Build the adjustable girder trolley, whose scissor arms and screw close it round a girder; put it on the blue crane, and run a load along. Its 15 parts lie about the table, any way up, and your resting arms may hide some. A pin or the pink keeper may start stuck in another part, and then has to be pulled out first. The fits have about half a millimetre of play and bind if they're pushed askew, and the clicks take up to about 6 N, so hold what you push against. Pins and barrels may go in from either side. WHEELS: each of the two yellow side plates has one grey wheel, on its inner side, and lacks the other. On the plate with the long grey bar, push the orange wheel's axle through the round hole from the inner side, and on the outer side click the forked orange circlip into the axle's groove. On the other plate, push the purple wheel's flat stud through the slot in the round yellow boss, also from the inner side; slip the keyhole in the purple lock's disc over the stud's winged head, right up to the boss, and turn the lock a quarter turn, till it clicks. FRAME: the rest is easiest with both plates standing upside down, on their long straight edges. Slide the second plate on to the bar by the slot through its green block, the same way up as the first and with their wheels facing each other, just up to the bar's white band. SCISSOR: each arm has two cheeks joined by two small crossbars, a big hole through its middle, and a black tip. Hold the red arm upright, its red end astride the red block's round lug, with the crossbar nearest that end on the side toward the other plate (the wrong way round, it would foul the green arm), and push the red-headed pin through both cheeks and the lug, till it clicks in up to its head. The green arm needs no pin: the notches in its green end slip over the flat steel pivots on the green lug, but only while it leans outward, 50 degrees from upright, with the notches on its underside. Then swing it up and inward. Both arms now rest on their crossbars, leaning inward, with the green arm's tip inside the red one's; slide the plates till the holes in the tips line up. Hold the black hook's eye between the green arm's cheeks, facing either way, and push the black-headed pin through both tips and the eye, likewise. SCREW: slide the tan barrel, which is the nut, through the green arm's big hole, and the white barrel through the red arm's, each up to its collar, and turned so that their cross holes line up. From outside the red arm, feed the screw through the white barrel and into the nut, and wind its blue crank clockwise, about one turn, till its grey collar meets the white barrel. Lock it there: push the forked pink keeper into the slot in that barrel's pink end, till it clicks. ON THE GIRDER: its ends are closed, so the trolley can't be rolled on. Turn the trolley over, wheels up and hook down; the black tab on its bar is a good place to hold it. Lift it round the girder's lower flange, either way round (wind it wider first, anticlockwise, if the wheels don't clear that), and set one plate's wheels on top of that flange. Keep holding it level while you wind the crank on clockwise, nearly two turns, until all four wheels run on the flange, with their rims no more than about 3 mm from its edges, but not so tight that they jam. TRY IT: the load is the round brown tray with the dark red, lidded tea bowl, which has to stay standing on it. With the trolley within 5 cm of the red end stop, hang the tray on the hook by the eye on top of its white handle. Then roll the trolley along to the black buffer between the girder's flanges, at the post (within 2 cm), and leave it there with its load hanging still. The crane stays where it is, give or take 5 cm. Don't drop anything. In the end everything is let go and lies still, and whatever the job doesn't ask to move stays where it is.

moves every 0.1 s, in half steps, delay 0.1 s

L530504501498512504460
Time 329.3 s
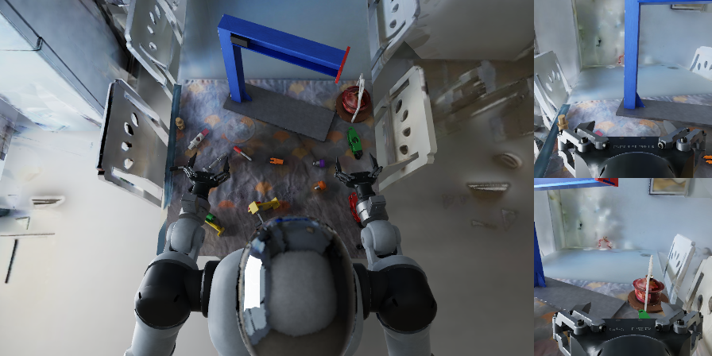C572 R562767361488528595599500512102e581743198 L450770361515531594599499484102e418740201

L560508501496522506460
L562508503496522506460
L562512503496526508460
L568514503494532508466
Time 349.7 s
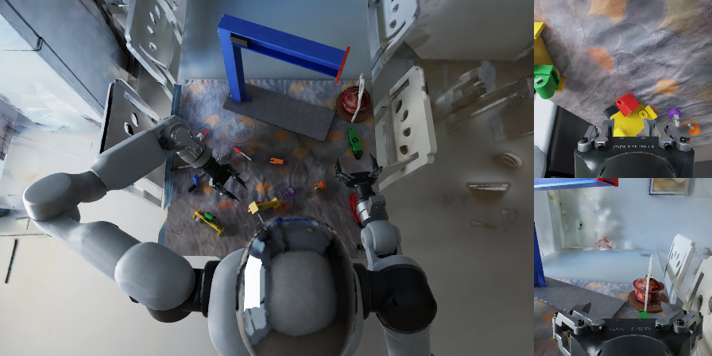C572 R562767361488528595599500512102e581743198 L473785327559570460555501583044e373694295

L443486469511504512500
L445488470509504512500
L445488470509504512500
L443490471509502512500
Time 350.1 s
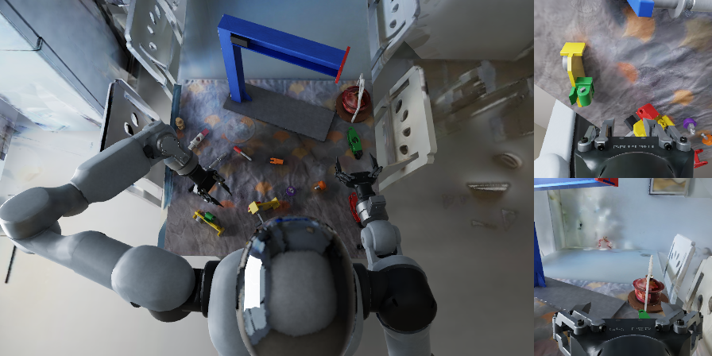C572 R562767361488528595599500512102e581743198 L461783321552578464557501582044e367688285

L449492474506502510500
L471496483504502506500
L475498487504502504500
L473498485504502504500
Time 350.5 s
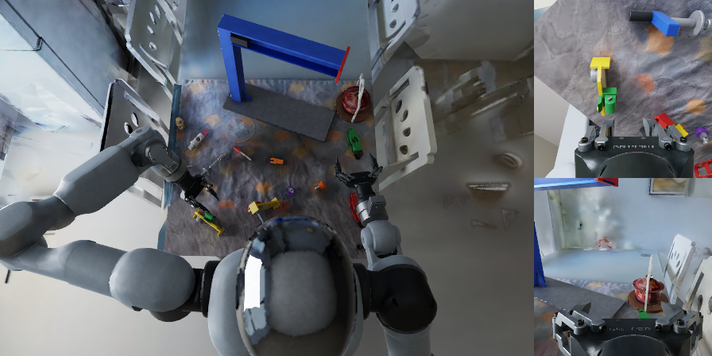C572 R562767361488528595599500512102e581743198 L451782317546582467557501582044e363684276

L473498485
L481498489502502504500
L484500491
L488500493
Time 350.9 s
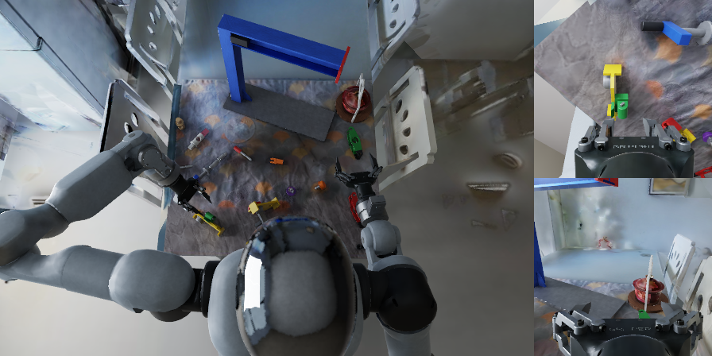C572 R562767361488528595599500512102e581743198 L446781315544584468558501582044e362682271

L486500495502500502500
L486502493
L488500493502500502500
L492500494
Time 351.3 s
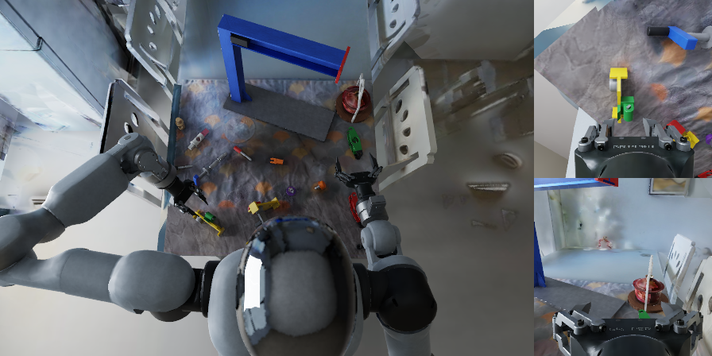C572 R562767361488528595599500512102e581743198 L443781314543585469558500582044e362681269

L498500496
hold
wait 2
L512520491
L521540485
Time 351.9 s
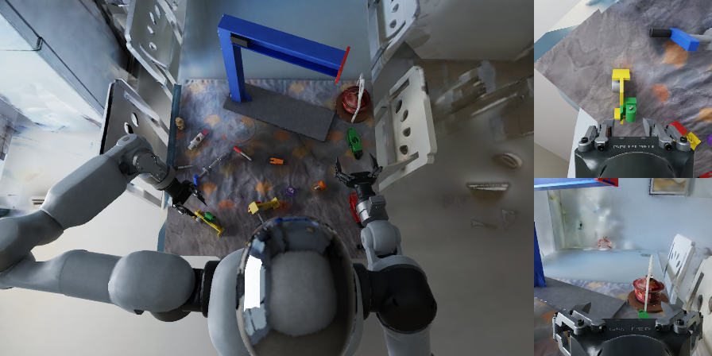C572 R562767361488528595599500512102e581743198 L442782313543585470557500582044e361681268

L523544479
L519538483
L510520494
L502510498
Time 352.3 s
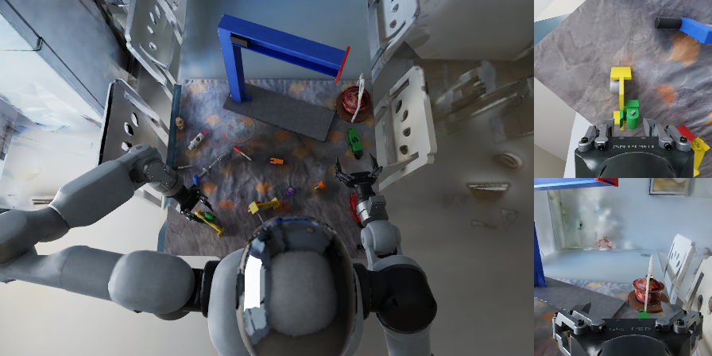C572 R562767361488528595599500512102e581743198 L446790310543585469558500582044e362681272

L504508500
L502504500500502502460
L500500502500502502460
L500500502500500502468
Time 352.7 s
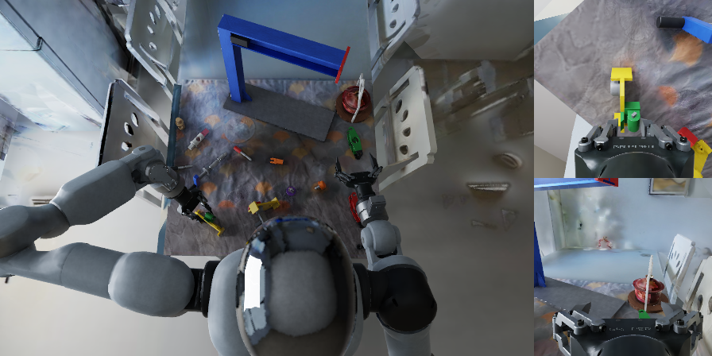C572 R562767361488528595599500512102e581743198 L447791310542585469558501582033e363679274

L500500500500500500473
L500500500500500500473
L500500502500500500473
L500470502
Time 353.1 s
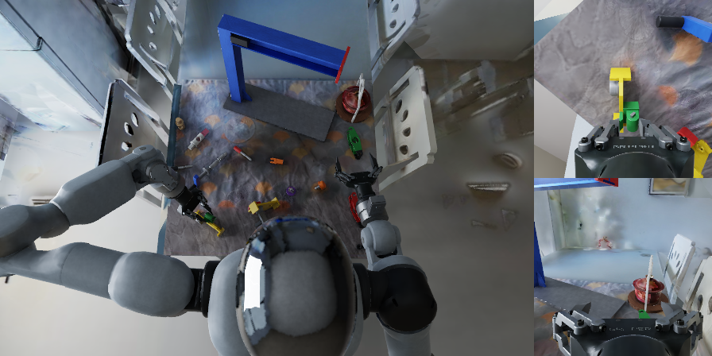C572 R562767361488528595599500512102e581743198 L447791309542585469558501581029e363679274

L500440502
L504454508
L504484506
hold
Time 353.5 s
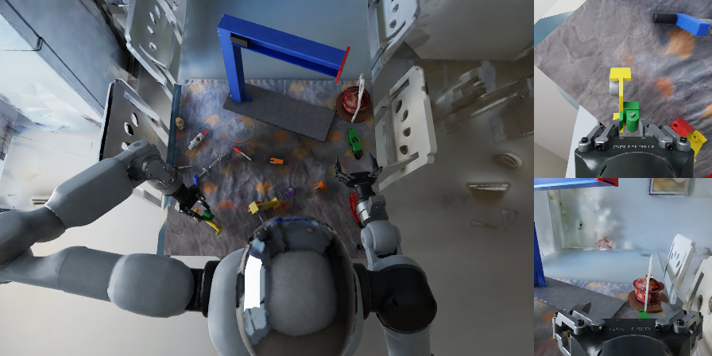C572 R562767361488528595599500512102e581743198 L447784310542585469558501581029e362678270

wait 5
L511494516500484500490
L519490531500468500490
L522490533502464500490
L519494527502466500490
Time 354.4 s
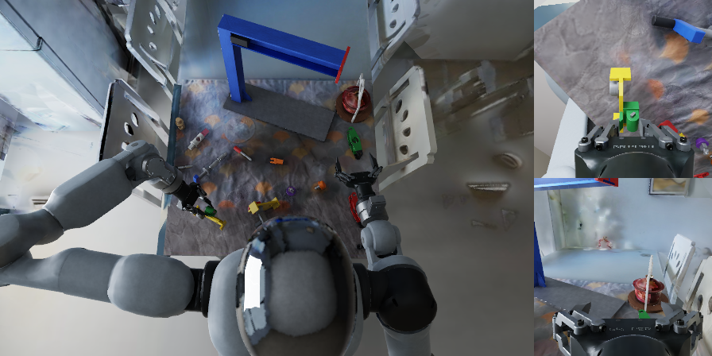C572 R562767361488528595599500512102e581743198 L449782314546585476545501589029e361678268

L519496523500466500490
L517498523500464500490
L515500521500464500490
L515500519500466500490
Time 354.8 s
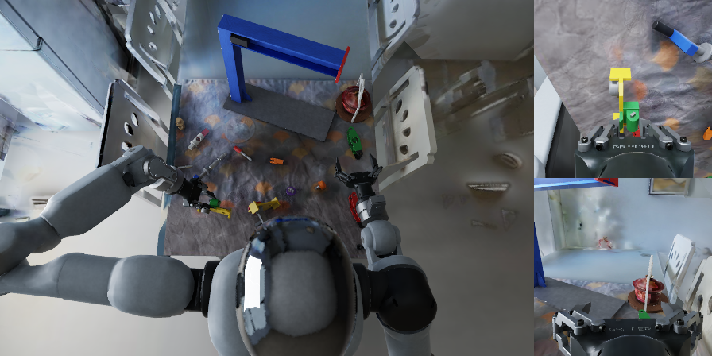C572 R562767361488528595599500512102e581743198 L453781320550586488522500597029e361678265

L517500519500466498490
L517502517500464498490
L515504515500464500490
L517504513498466500490
